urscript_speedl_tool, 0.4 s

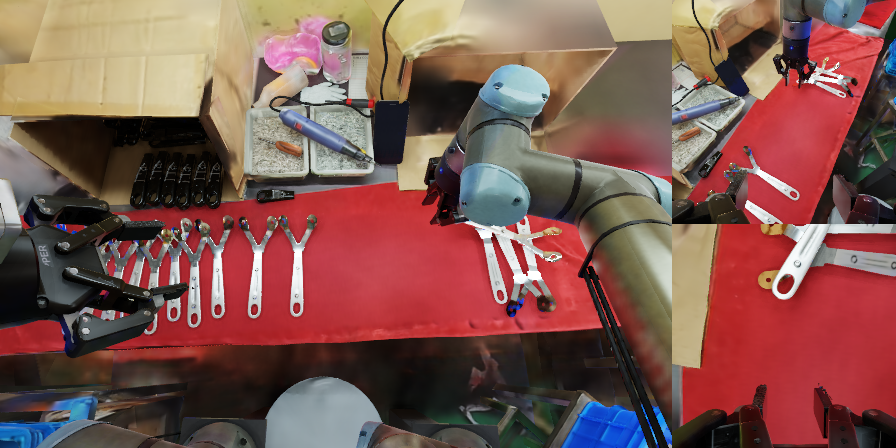R 186 659 291, -10 99 -8, 21 -6 -97, 41. L -179 353 102, 53 78 32, 52 -1 -85, 71. Camera 788, -1 93 37, 100 1 0

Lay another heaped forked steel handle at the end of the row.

speedl(in_tool([0.280, 0.003, -0.060, 0.00, -0.16, 0.99]), a=5) # right
rq_move(135) # right
speedl(in_tool([0.000, 0.000, 0.000, 0.00, 0.00, 0.00]), a=5) # left
rq_move(51) # left
